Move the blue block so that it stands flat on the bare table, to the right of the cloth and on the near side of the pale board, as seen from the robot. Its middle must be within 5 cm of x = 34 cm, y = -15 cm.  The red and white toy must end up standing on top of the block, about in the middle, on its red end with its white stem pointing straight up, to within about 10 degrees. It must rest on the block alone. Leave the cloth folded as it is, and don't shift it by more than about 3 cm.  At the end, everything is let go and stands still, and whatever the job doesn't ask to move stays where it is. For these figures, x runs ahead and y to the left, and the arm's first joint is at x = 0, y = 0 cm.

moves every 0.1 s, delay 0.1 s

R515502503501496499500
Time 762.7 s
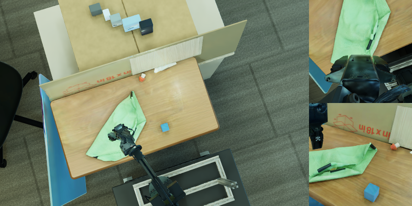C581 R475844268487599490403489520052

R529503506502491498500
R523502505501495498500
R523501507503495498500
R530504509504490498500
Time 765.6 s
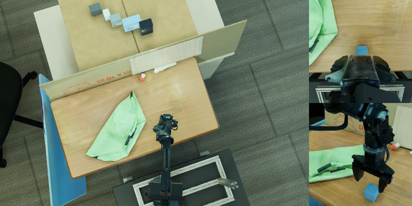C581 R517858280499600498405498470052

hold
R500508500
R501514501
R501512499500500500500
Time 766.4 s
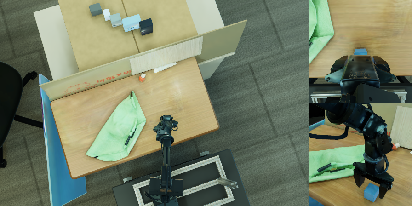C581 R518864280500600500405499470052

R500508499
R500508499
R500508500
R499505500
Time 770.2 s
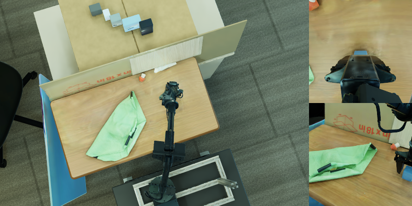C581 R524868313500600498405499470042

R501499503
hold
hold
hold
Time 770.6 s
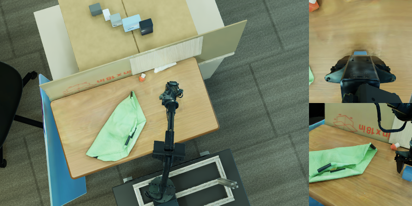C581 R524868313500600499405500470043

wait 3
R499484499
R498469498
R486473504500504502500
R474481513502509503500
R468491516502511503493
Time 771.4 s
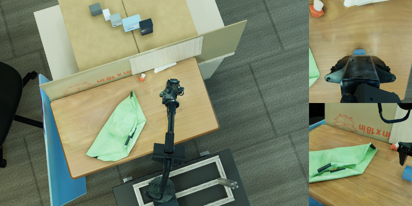C581 R524860315500600501403500475043

R462495518503509503493
R467498514501507503500
R468500514501508503500
R468501515501509503500
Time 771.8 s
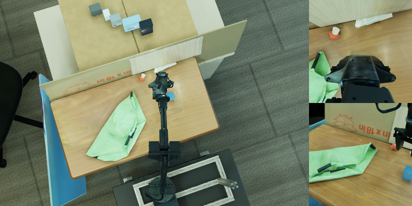C581 R512857323498600506401499489037

R469502513501507503500
R479502507500504502500
R484502505500504501500
R483504506500505502500
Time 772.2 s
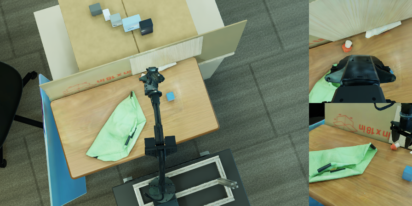C581 R504858328496599510400496499037

R482504505500503502500
R483504504500502501500
R486503503500502501500
R488502503500502501500
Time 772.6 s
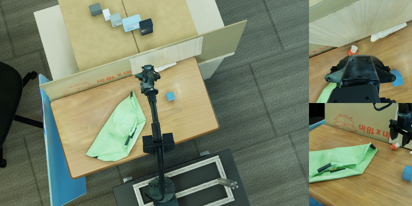C581 R500859331496599511400495505037

R489503503500502501500
R489503502500502501500
R489503502500502501500
R490501502
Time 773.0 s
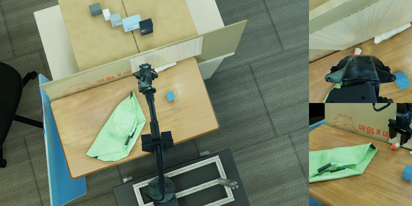C581 R498860333495599512400494508037

R492501500
R495500499
R495500499
R494501499
R494500499
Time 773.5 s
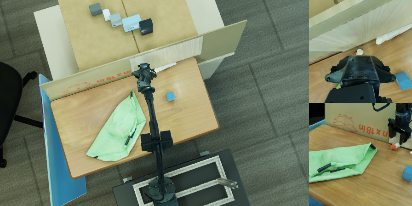C581 R497860333495599512401494508037

R496500499
hold
hold
hold
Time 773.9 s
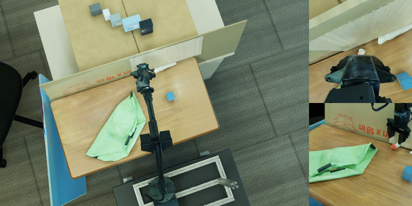C581 R495860333495599512401494508037

R499509499
R499515498499501501500
R499515497
R499514497
R500512499
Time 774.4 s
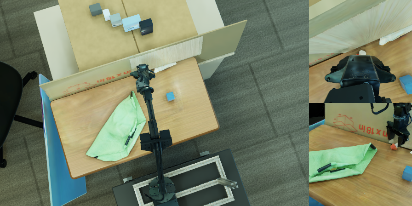C581 R495863334494599513401493509037

R499511499
R499511498
R499510499
R499510499
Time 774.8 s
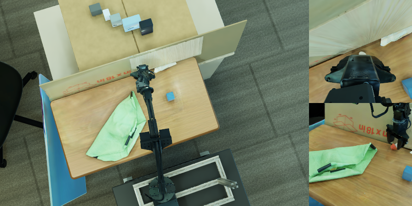C581 R495867334494599513401493509037

R499509499
R500507499499500500480
R499504499499500500480
R500502499499500500489
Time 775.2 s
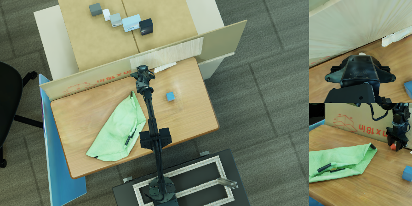C581 R495869334494599512401493509027

R500501499500500500492
R499502498499500500492
R500501499499500500492
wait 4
R502491500504501497490
R505480500507503493490
R506476497510504491490
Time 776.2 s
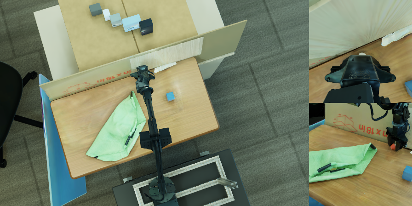C581 R495869333497599513401495512026

R507472498514505490490
R510474495515506490490
R512477493514505490490
R513479490513505489490
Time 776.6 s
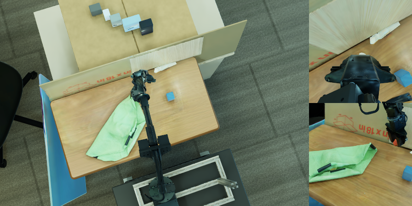C581 R499861332514595529403508521026

R515481490514506489490
R514483489514505490490
R515485488513504490490
R517487488513505489490
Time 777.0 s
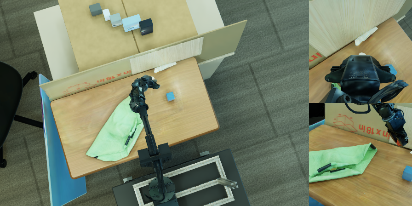C581 R505856327533584543408519533026

R516489488513505489490
R517491486512505489490
R518491486512506489490
R518493486513506489490
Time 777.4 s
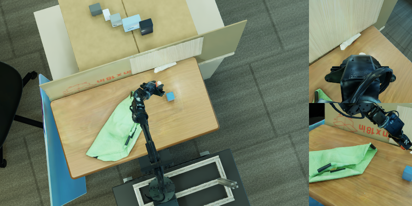C581 R512853322550569553415526546026

R519494486513506489490
R519497486511506489490
R516500487510505489490
R510500492506503493490
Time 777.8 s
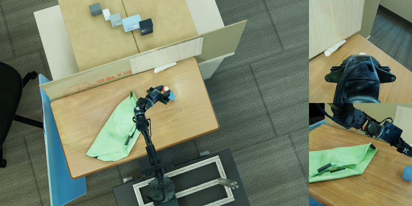C581 R520852317564549558424529558026

R509501493505503494490
R509502494508503493490
R508505493506503493490
R506504495504502494490
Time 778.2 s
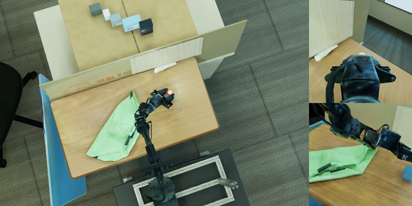C581 R524853314571537559430529565026

R503503498502501496490
R501506499
R501505500
R501506500
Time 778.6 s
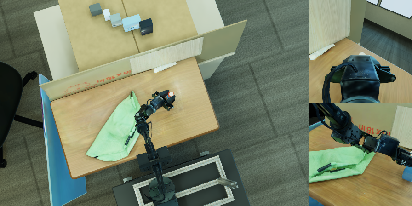C581 R525855313574534559433530567026

R500502500
hold
R501498500
R500497500
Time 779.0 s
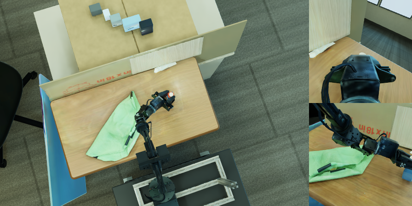C581 R525857313574534559433530567026

R500498499
hold
hold
hold
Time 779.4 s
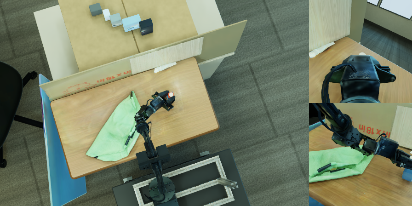C581 R525857313574533559433531567026

R501502501501500501490
R502505501501500502490
R502507500501500502490
R503509500501501503490
R504510500
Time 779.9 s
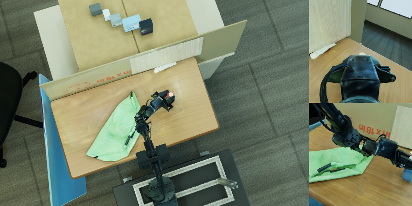C581 R524857313573532560432527568026

R502506501
R502504500
R502503500
R502502500
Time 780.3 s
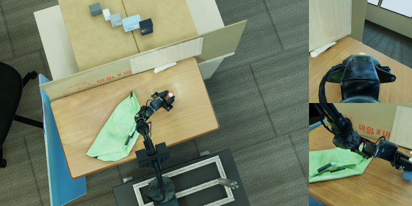C581 R524859314573532560432527568026

R502502500
R502502500
R502502500
R502501500
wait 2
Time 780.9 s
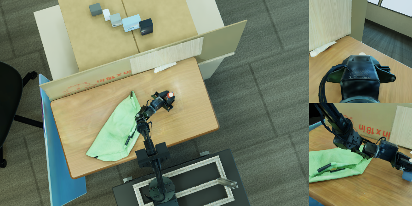C581 R524859314573533560432527568026

hold
R500501500500500501523
R500500500500500500523
R500500500500500500515
hold
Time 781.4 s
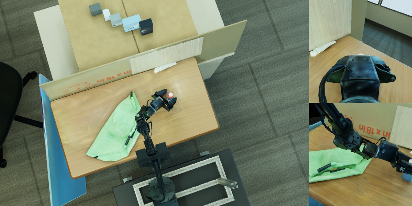C581 R524860314573533560431527568046

hold
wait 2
R494487500
R488475501502500500500
R486466502
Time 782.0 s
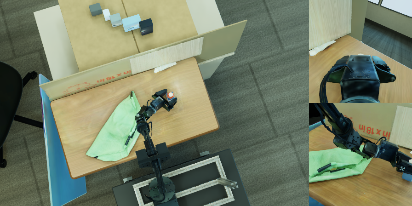C581 R525858313573534559432528568047

R484463501
R489474502
R494488502
R497496500
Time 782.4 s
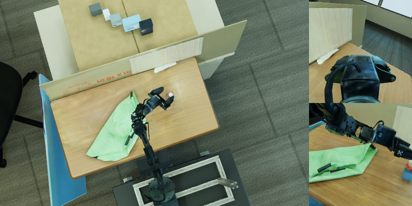C581 R521849314573533560431527568047

R497496500
R497496500
R498496500
R499497500
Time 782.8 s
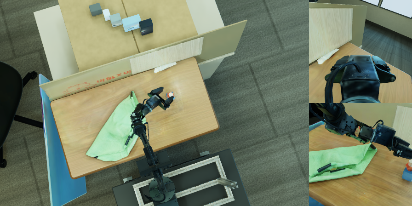C581 R520849313573533560432527568047

hold
hold
hold
hold
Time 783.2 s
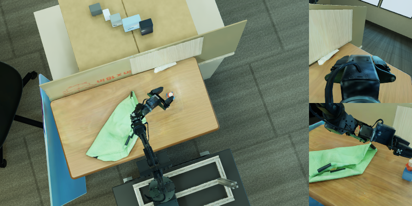C581 R520848313573533560432527568047

hold
hold
hold
hold
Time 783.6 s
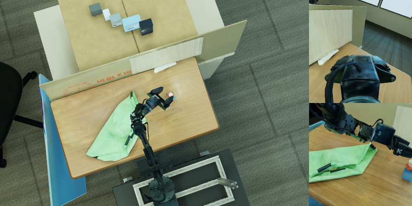C581 R520848313573533560432527568047

hold
hold
hold
hold
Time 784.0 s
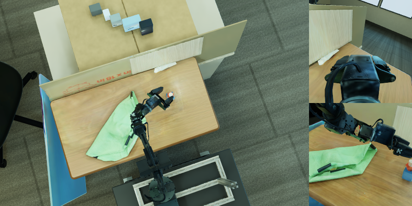C581 R520848313573533560432527568047

hold
hold
hold
hold
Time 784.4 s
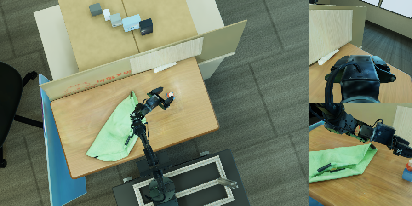C581 R520848313573533560432527568047

done
